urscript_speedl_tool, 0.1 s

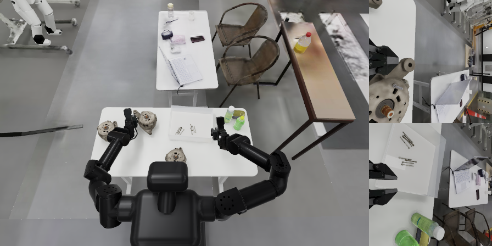R 232 1217 633, -11 71 70, 99 0 16, 18. L -339 1291 773, -5 55 84, 100 1 6, 0. Camera 1430, 2 87 49, 100 -3 0

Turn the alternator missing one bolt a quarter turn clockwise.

speedl(in_tool([0.000, 0.000, 0.000, 0.00, 0.00, 0.00]), a=5) # right
rq_move(211) # right
speedl(in_tool([0.075, 0.052, 0.123, -0.17, 0.12, 0.04]), a=5) # left
rq_move(255) # left
